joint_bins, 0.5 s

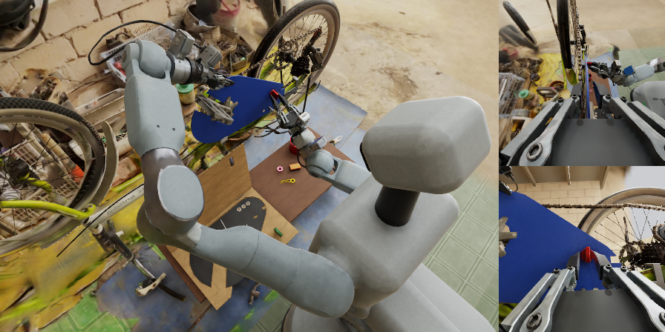R joints -68 70 13 111 5 20 25, 540 -203 612, 86 -3 51, -3 -100 -1, 27. L joints -65 -62 91 -62 -85 21 73, 565 -23 774, -1 -77 -64, -100 2 -1, 21. Camera -18 423 1436, 41 -36 -84, -67 -74 0

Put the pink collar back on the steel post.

89 112 133 141 125 136 130 69 107 127 129 134 144 122 148 56
